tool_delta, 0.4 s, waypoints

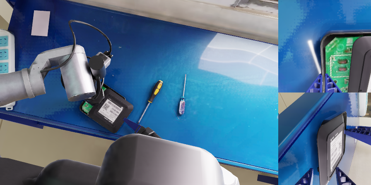R -34 1108 89, -73 44 52, -36 -90 25, 31. L -157 1117 174, 0 100 0, 82 0 -58, 6. Camera 1139, 0 99 16, 100 0 0

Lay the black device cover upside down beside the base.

R499509533500500500499 L501499498500500500494
